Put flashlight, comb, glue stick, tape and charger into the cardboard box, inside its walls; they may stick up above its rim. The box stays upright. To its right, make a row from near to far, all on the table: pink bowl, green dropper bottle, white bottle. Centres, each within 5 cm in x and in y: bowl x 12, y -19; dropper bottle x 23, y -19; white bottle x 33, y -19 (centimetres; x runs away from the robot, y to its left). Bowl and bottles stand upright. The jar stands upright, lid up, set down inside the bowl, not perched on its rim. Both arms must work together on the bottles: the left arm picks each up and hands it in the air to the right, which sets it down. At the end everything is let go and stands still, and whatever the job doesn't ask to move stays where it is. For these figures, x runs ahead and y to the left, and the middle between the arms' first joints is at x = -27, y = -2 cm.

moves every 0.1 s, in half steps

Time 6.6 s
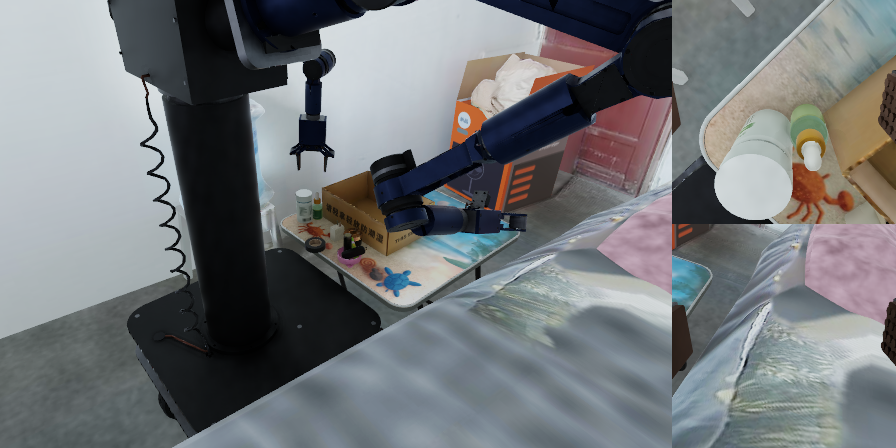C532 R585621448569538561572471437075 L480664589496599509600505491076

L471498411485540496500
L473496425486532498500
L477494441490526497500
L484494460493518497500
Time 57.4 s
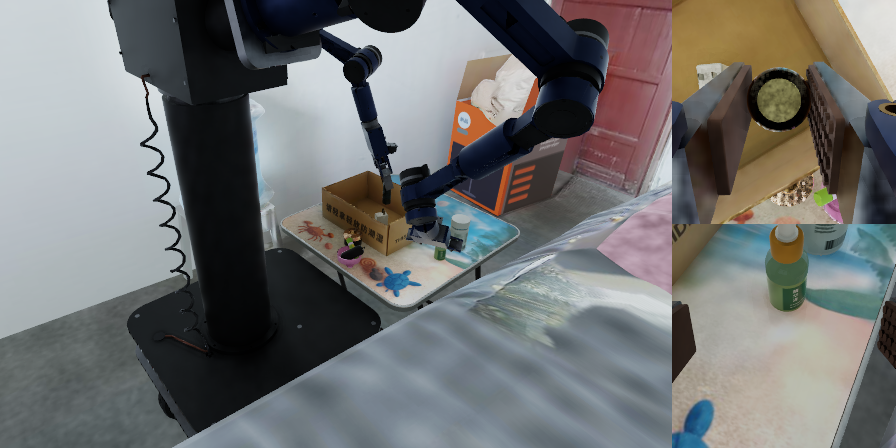C532 R567675504529567568592501460073 L538656546530595503517497402022

L501614510
L491604509502500498490
L487582508501500496490
L488552504
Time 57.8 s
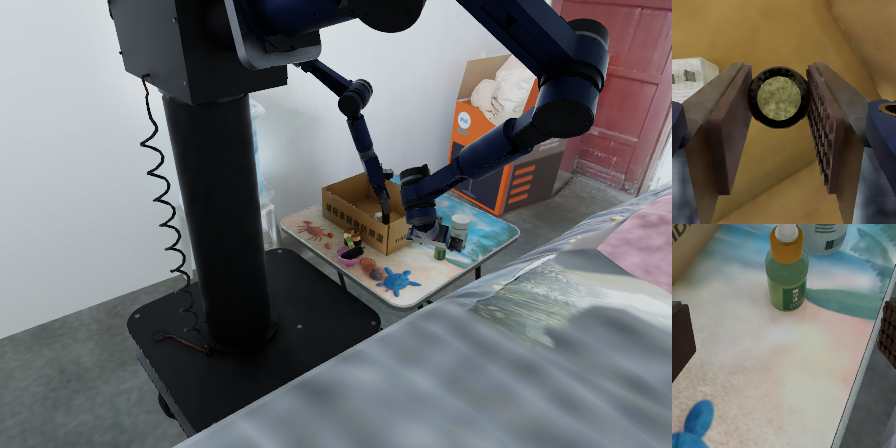C532 R567675504529567568592501460073 L538673548533594503517497401022

L492522501
L498504498
hold
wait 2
L500506500
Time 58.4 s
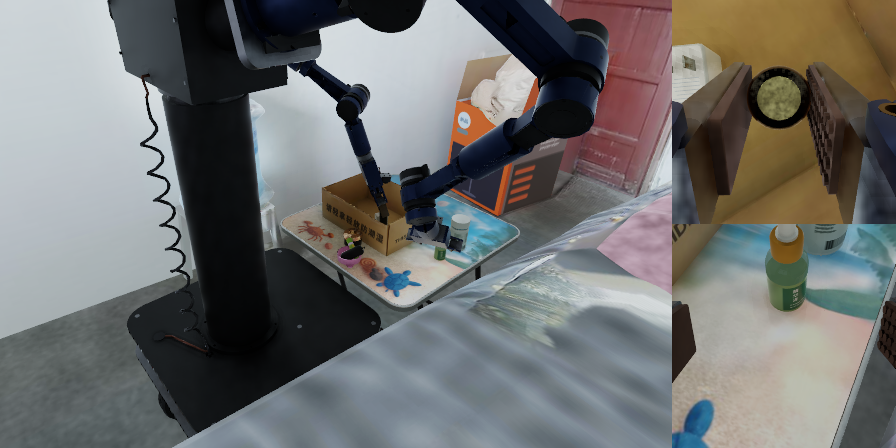C532 R567675504529567568592501460073 L537677549533594503517498401022

L500514500
L498518500
L498518498
L500510498500500500516
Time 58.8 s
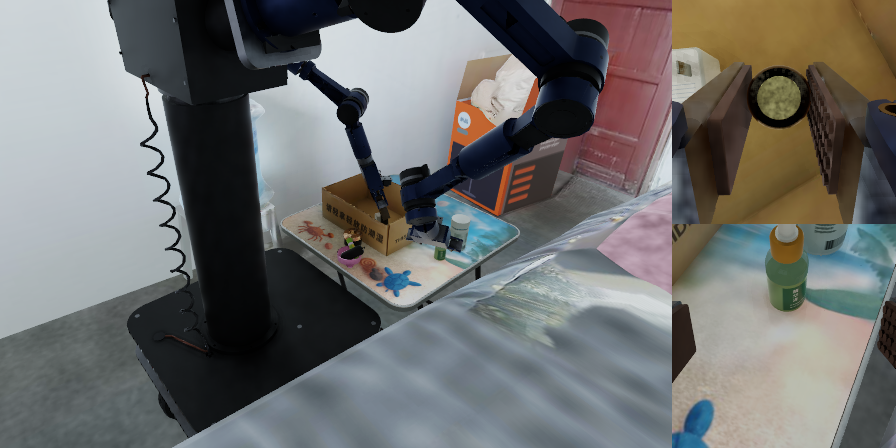C532 R567675504529567568592501460073 L537679549533594504516498401023

L500502498500500500516
L500500500500500500513
hold
hold
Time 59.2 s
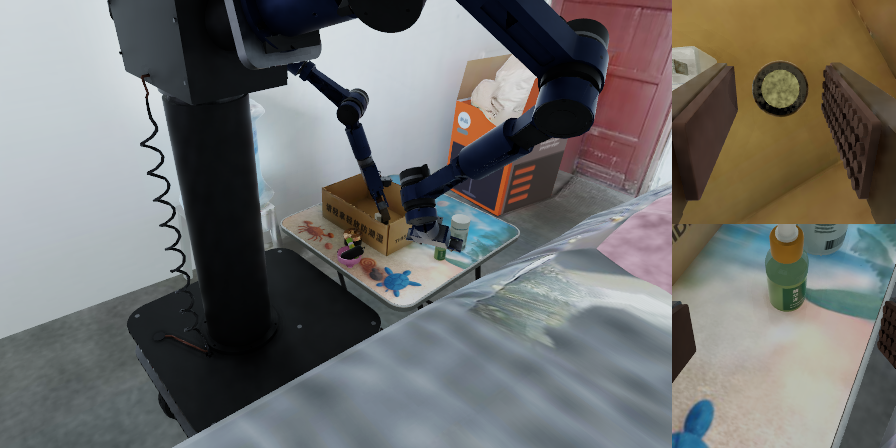C532 R567675504529567568592501460073 L537680549533594503516498401036

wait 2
L500476500
L500452500
L490434487
L473426466
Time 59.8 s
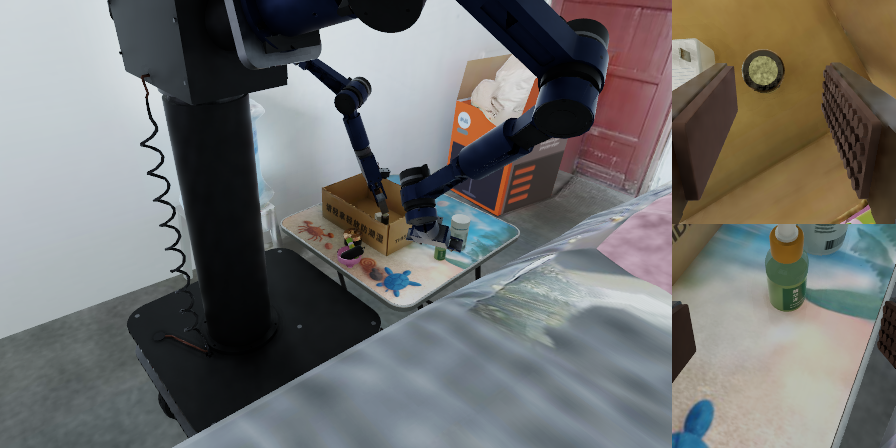C532 R567675504529567568592501460073 L534670545533594503518497402036

L462432447502502500495
L457440440502502500495
L464454447500502500494
L471464456
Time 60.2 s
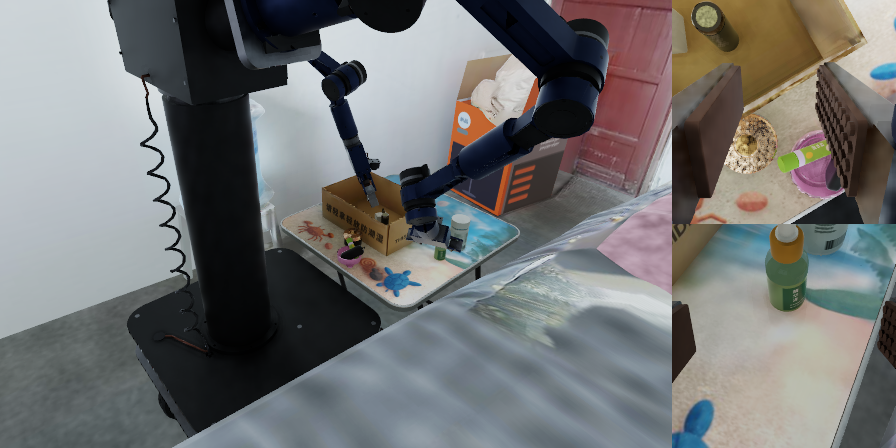C532 R567675504529567568592501460073 L526659533533595503517497402031

L485482478
L497494494
hold
hold
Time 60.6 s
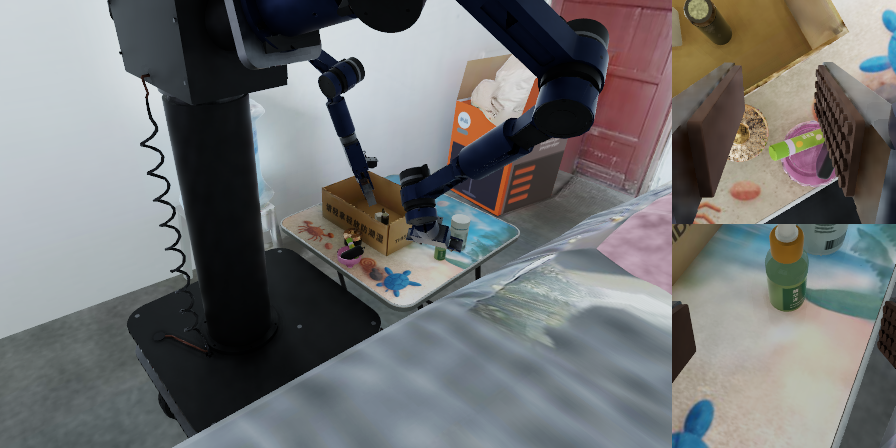C532 R567675504529567568592501460073 L524657531533594503517497401030

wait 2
L489532481502508502500
L460598437503524508500
L426642396502534512500
L428614407499528510500
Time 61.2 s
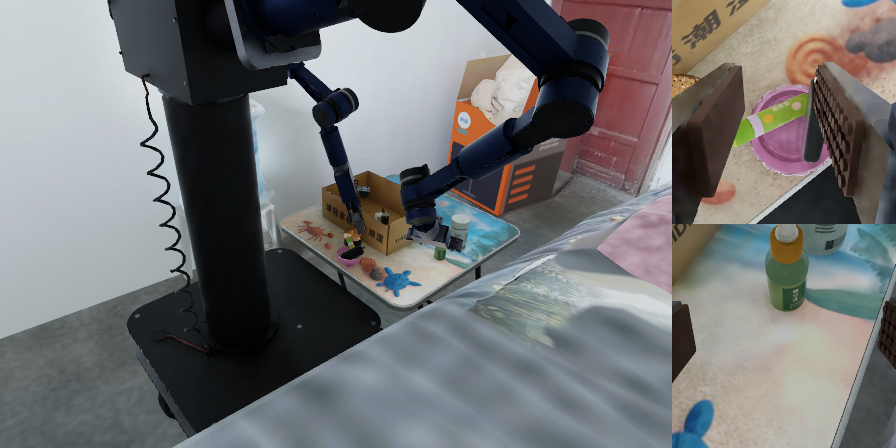C532 R567675504529567568592501460073 L516676519528596500499500400030

L461550453499512506500
L490510489
hold
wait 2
L506510499506500499500
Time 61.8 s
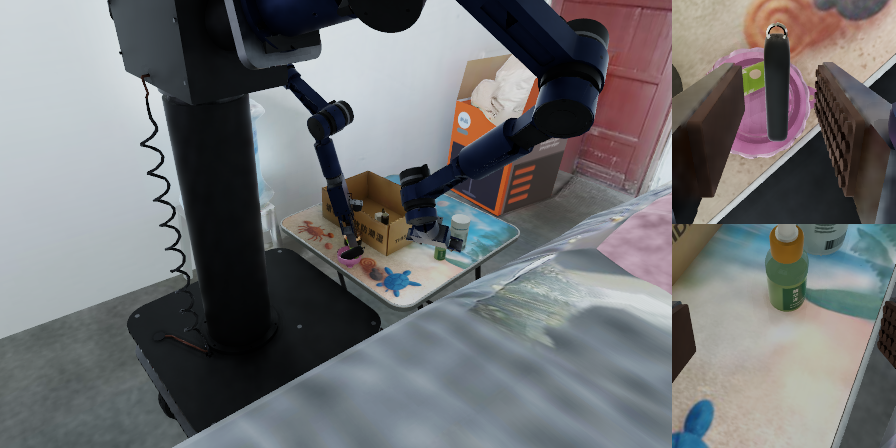C532 R567675504529567568592501460073 L513680516527596499496500400030

L514520498510500499500
L513522492
L507524495
L506528499
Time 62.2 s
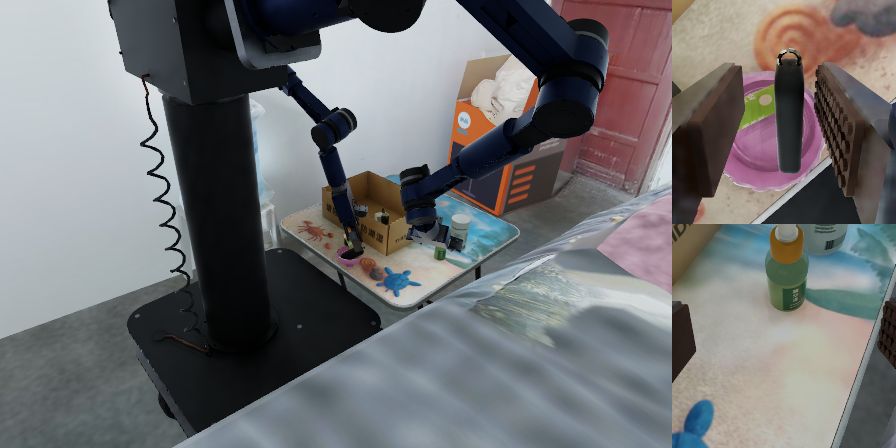C532 R567675504529567568592501460073 L516685516528596503495505400030

L506528499
L502516498500500500477
L500504498500500500477
L500500500500500500487
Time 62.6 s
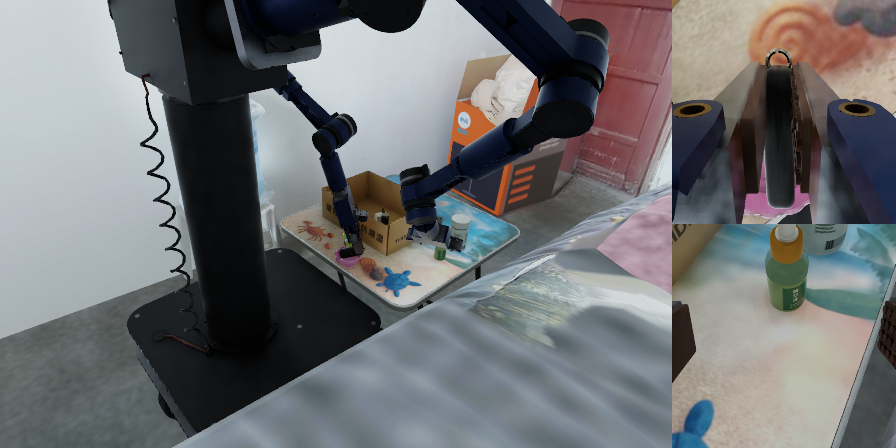C532 R567675504529567568592501460073 L517688516528596503495505400009

hold
hold
hold
L502490500
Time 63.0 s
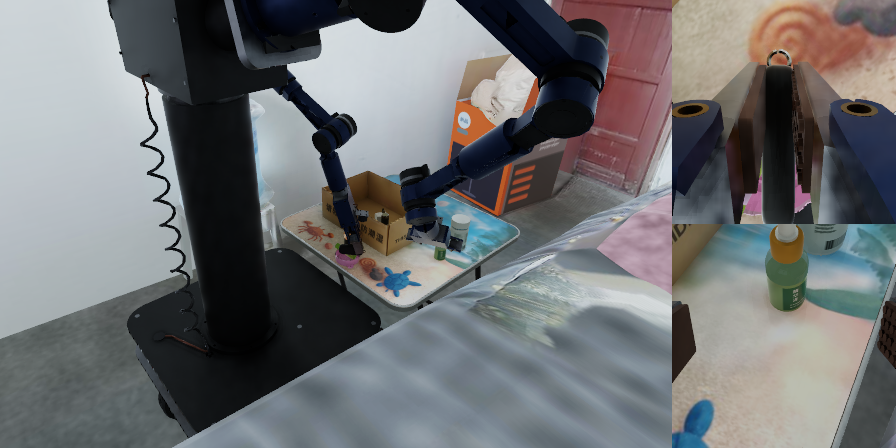C532 R567675504529567568592501460073 L516688516528596503496504400009

L504482501
L504476499
L503474504
L500452502
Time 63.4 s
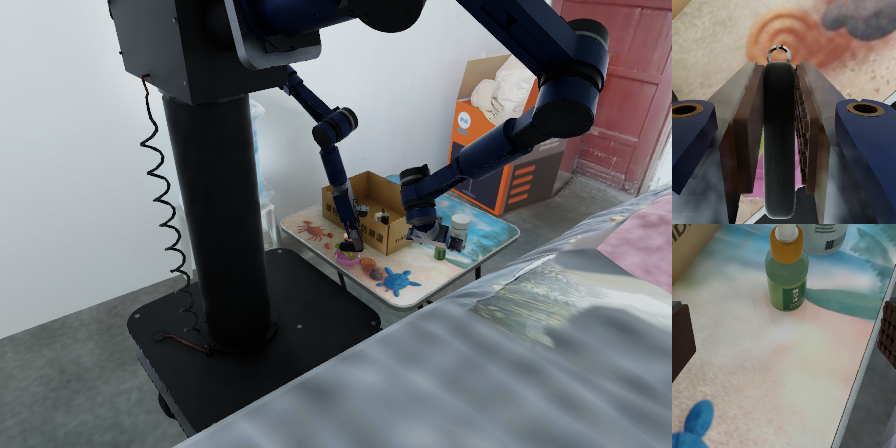C532 R567675504529567568592501460073 L516682515527596502496504400012

L499428504500498500500
L514426540497484494500
L525434575494472489500
L528440593496468488490
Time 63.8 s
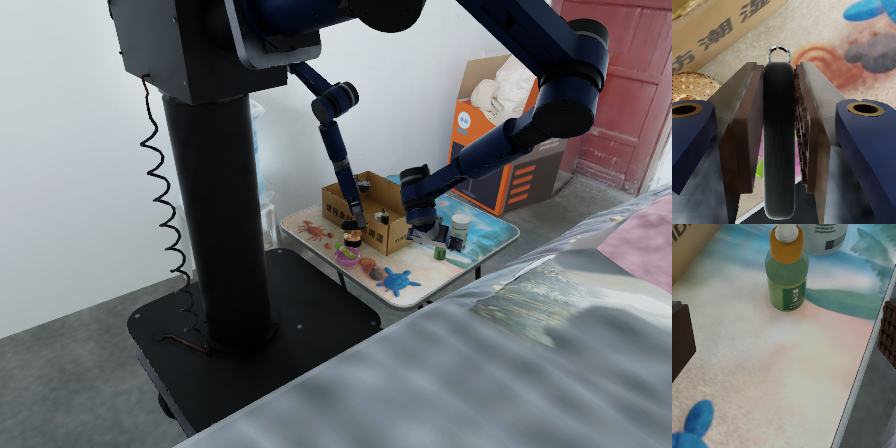C532 R567675504529567568592501460073 L518670522530595503508501400012

L528442593496468488490
L529442591494468489490
L527442591494468489490
L523452573495474491490
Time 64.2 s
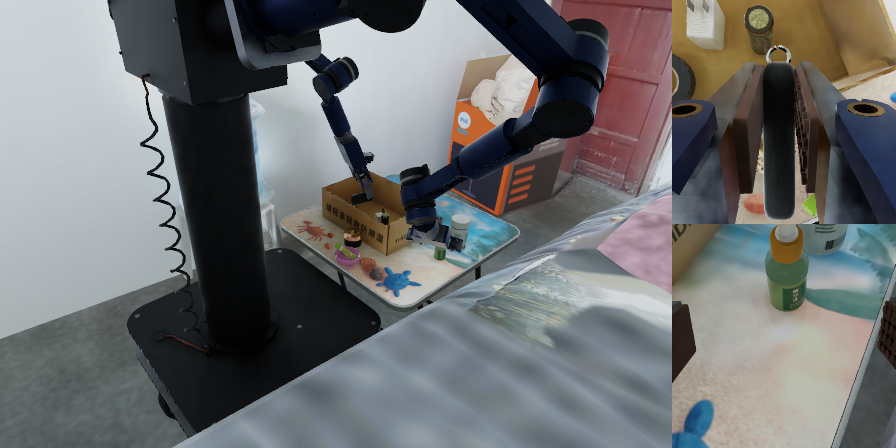C532 R567675504529567568592501460073 L525656543537592509534495406012

L519464558497482492490
L510480529499490496490
L503494508
hold
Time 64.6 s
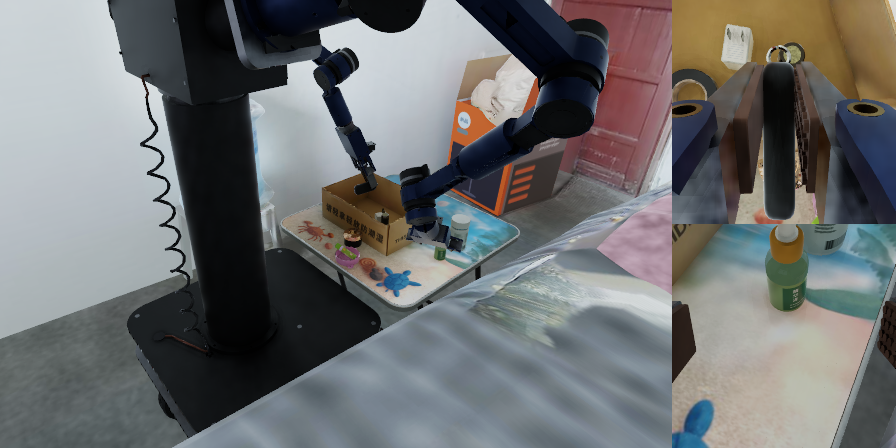C532 R567675504529567568592501460073 L526653549539591510540493408012

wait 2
L506508511498498500490
L522532543495488497490
L538558583493476495490
L539574614493472493490
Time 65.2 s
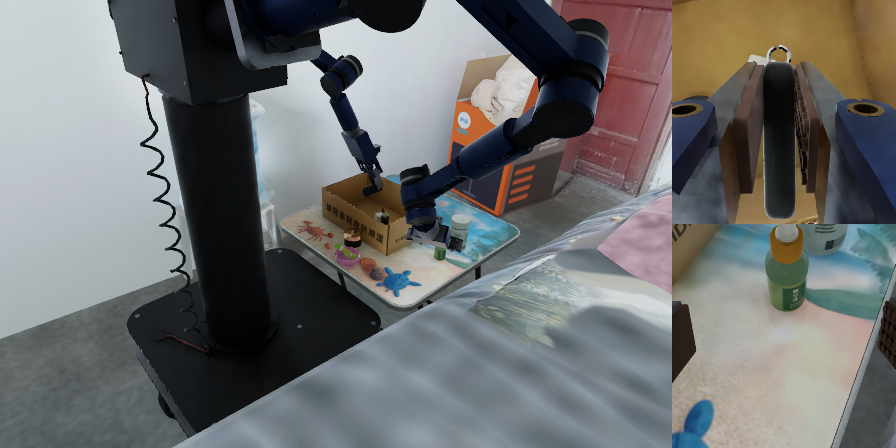C532 R567675504529567568592501460073 L533661561541590512549489414012

L531574629495472491490
L515562619499474492490
L504540580499484496490
L500516530
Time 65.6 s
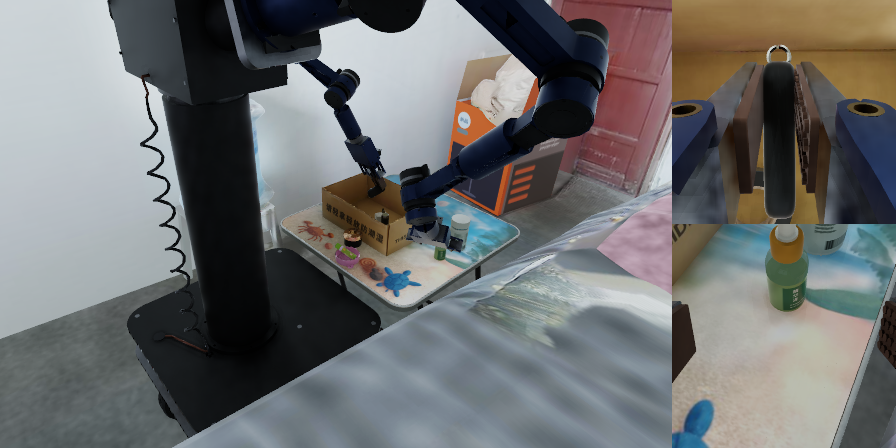C532 R567675504529567568592501460073 L537671580543589516560485422012

L499504508
hold
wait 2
L500510500
L500518500
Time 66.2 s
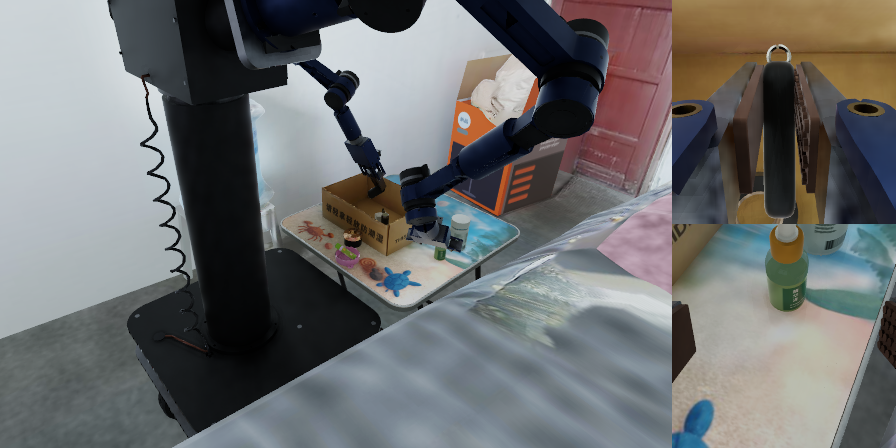C532 R567675504529567568592501460073 L537673582543589516561485422012

L500522498
L500524498
L500524498
L500522498
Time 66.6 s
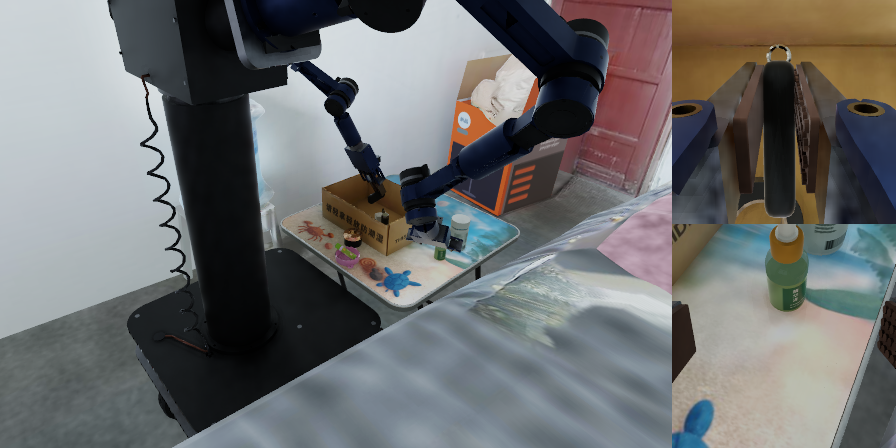C532 R567675504529567568592501460073 L537677581543589516561485422012

L500522498
L500522498
L498524498
L500524498
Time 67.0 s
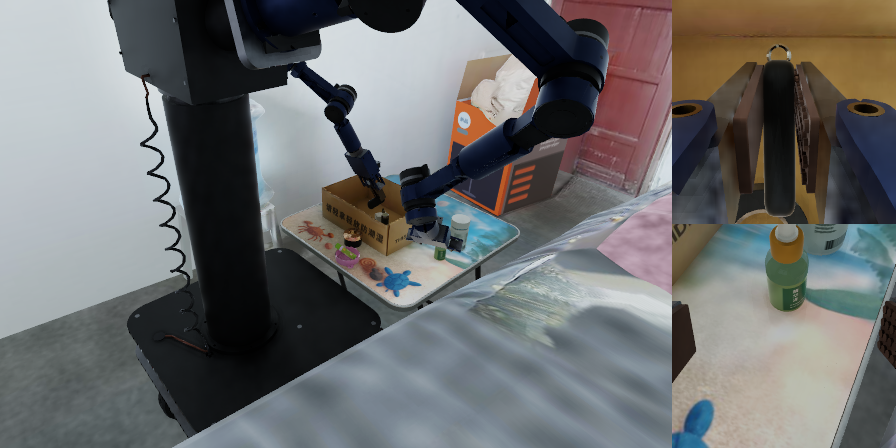C532 R567675504529567568592501460073 L537681581543589516561485422012

L500522498
L498522498
L498514498500498500516
L500504498500498500516
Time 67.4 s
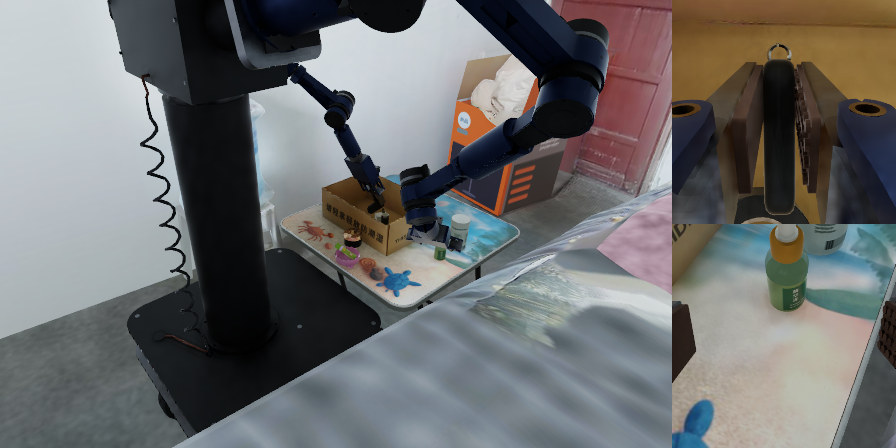C532 R567675504529567568592501460073 L537685581543589516561484423018

L502500500500500500514
hold
hold
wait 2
L500472500
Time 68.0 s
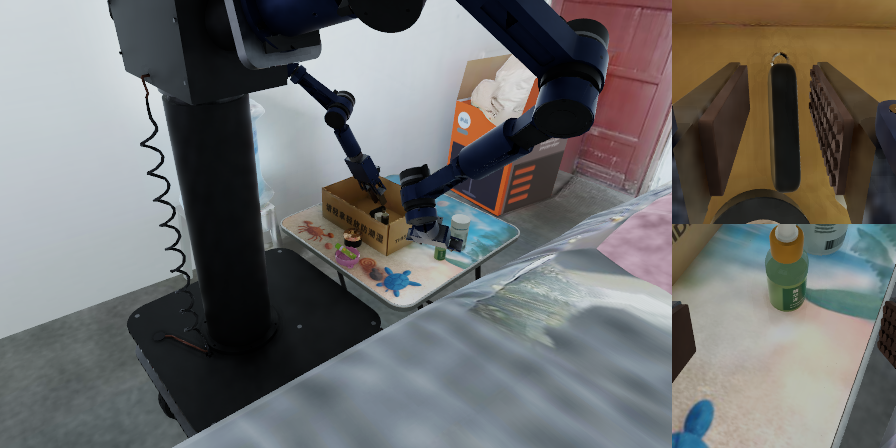C532 R567675504529567568592501460073 L536685580543589516562484423026

L500444500
L495436493496490501500
L484442476488476502500
L483454466484470502500
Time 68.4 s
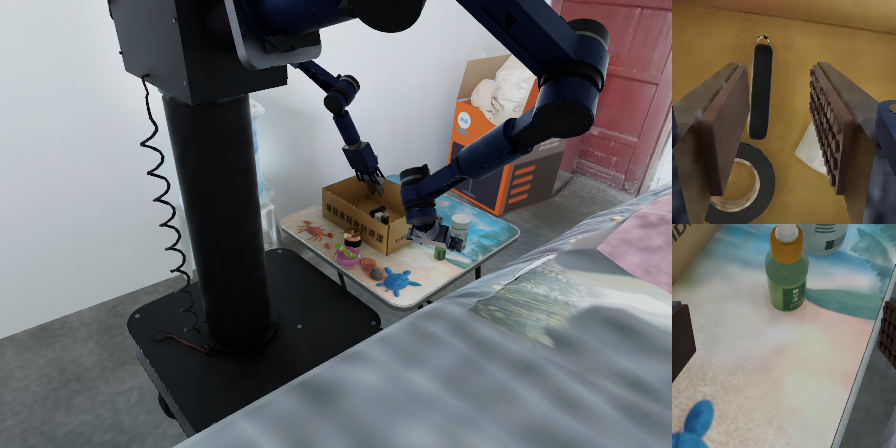C532 R567675504529567568592501460073 L534675576540590515569481430026

L483466464484468502500
L480470462484468502500
L480472462484468502500
L481472464484468502500
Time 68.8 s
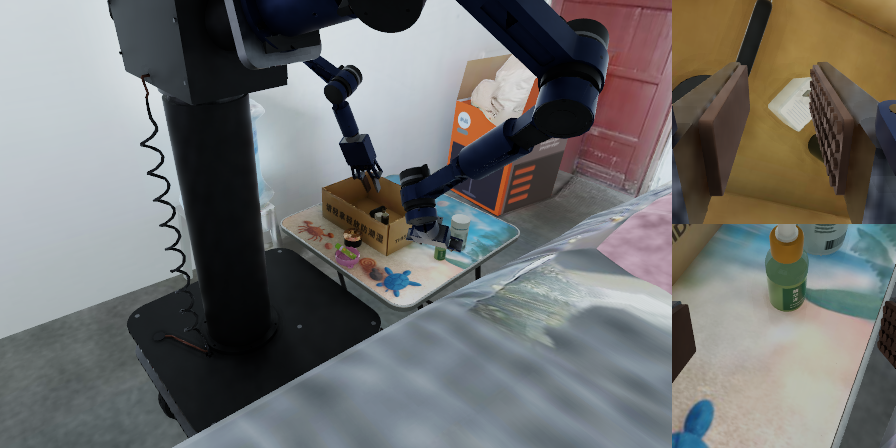C532 R567675504529567568592501460073 L529667568534593514586475455026

L480472462482468503500
L481472464482468503505
L481472464484468504505
L480472462484468504500
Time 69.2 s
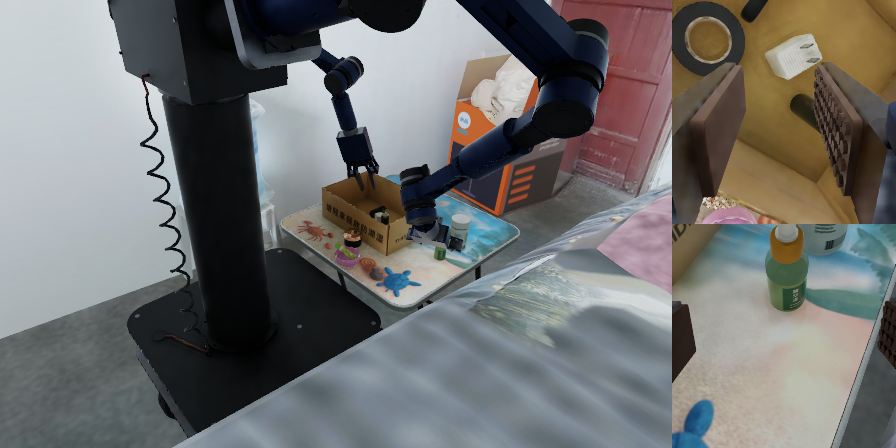C532 R567675504529567568592501460073 L525662562529595510594473478029

L480472462482468503500
L481472464482468503500
L481472464484468502500
L480472462484468502500
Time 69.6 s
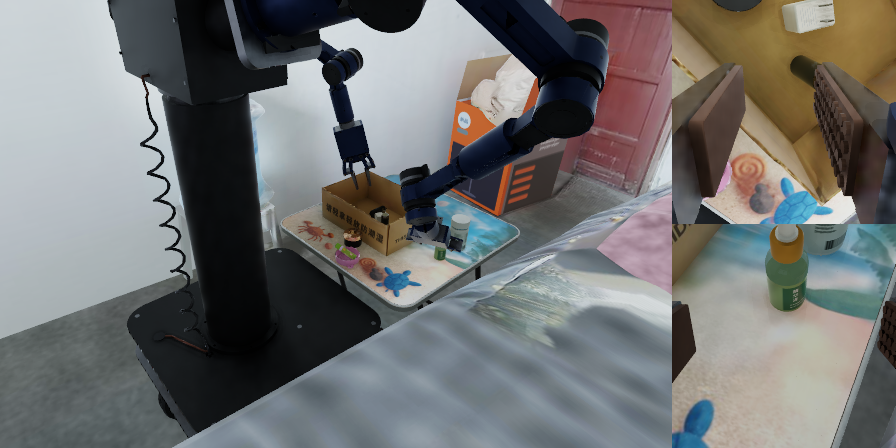C532 R567675504529567568592501460073 L520656552525597504596475509029

L478470463482468503500
L483476468486474502500
L486482476490480503500
L492490487494490501500
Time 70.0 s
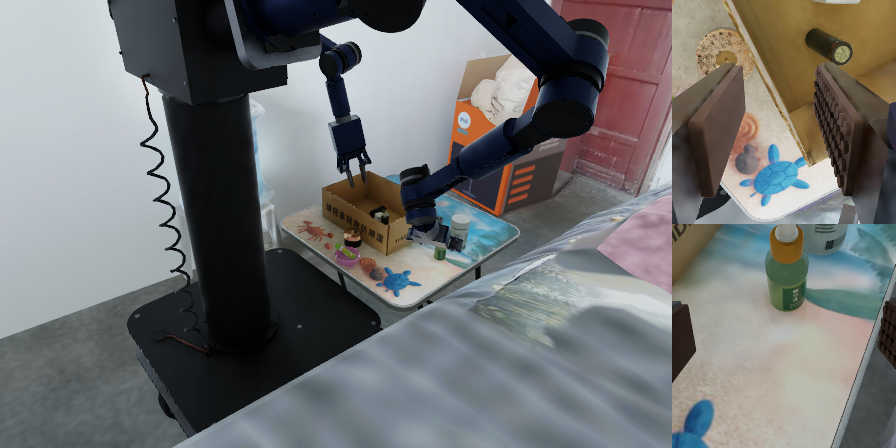C532 R567675504529567568592501460073 L516651546523597499593479528029

L500496498
hold
hold
hold
L497516492498494502500
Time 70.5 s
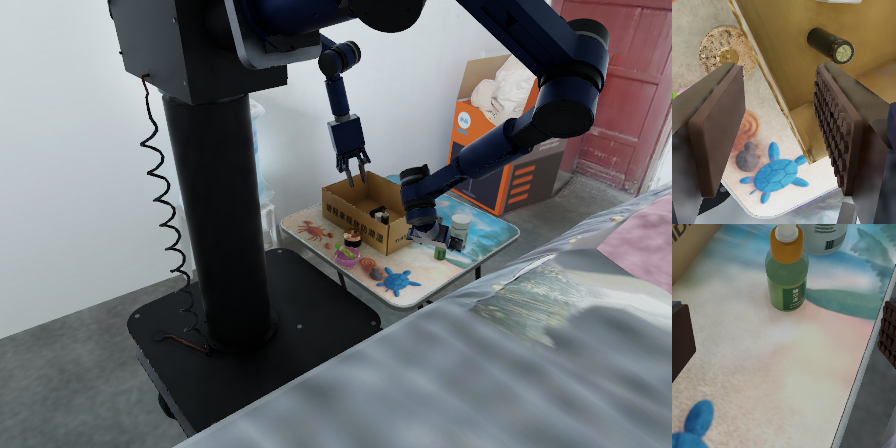C532 R567675504529567568592501460073 L516651546523597499593479530029

L488554471491476507500
L473596441484456512500
L456622422480444517500
L447622413480444517500
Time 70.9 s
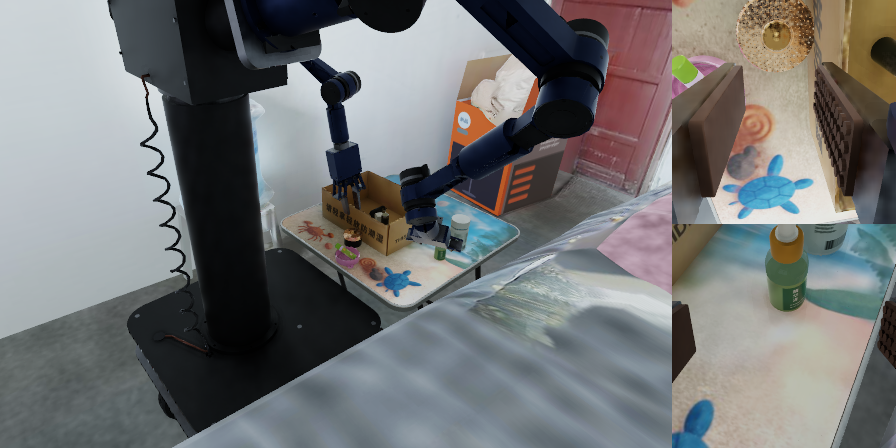C532 R567675504529567568592501460073 L511671535515599494578491562029

L446600419484452516500
L460564445492470511500
L482526476497488505500
L495506495
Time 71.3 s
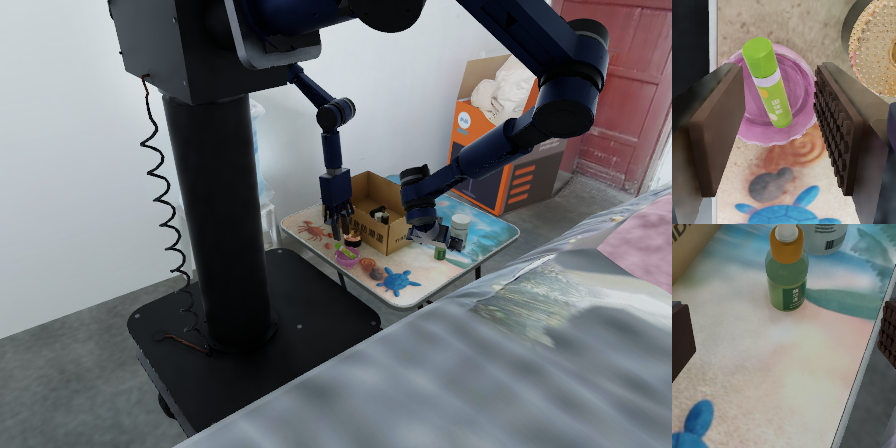C532 R567675504529567568592501460073 L504682525510599491566500575029

hold
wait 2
L495500497498492500500
L491502495496482503500
L491504493496478503500
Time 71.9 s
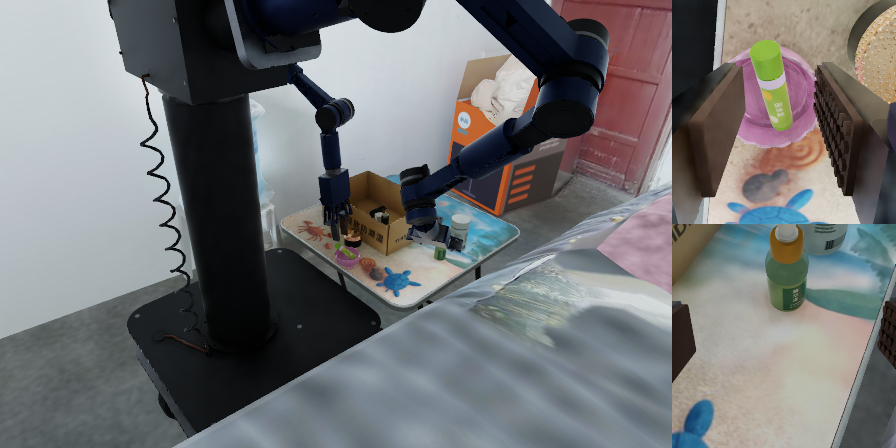C532 R567675504529567568592501460073 L503682525510599490560502580029

L491504493496478503500
L493510493496482503500
L495516495498486502500
L497520494498492500500
